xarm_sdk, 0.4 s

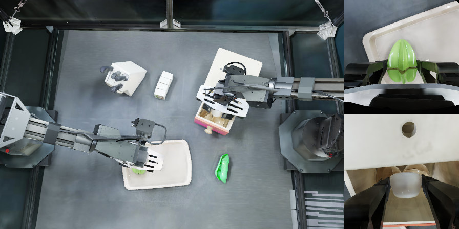R 82 -160 67, -1 0 -100, -41 -91 0, 37. L -80 85 29, 0 1 -100, -22 -98 -1, 49. Camera -141 -25 894, 25 1 -97, 2 -100 -1
right.set_servo_cartesian([81.9, -159.5, 67.0, -180.0, 0.6, -24.0])
right.set_gripper_position(511)
left.set_servo_cartesian([-80.0, 85.2, 28.8, -179.7, 0.3, -12.8])
left.set_gripper_position(677)

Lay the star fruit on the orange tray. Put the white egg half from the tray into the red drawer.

right.set_servo_cartesian([82.6, -160.2, 62.9, -180.2, 0.5, -24.3])
right.set_gripper_position(364)
left.set_servo_cartesian([-78.4, 86.3, 24.8, -179.4, 0.1, -12.5])
left.set_gripper_position(537)
